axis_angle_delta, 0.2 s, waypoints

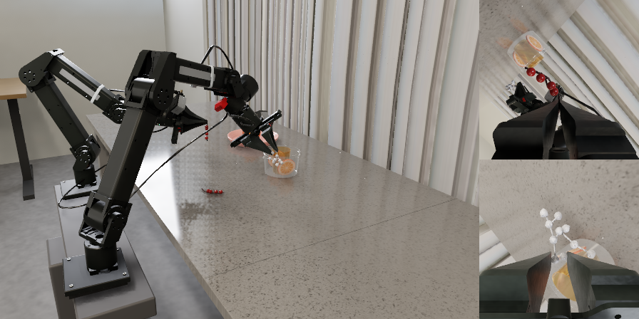R 482 -75 97, 59 -24 -77, -55 57 -61, 17. L 348 114 147, 92 -38 -14, 37 66 65, 2. Camera -31 -1004 457, 38 86 -34, 91 -41 0

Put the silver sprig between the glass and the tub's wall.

right position: 1.4 0.2 2.4; rotation: 0.46 -0.64 -0.62 13.8; gripper: 0.0
left position: 0.0 0.0 0.0; rotation: -0.52 0.70 -0.49 0.1; gripper: 0.0
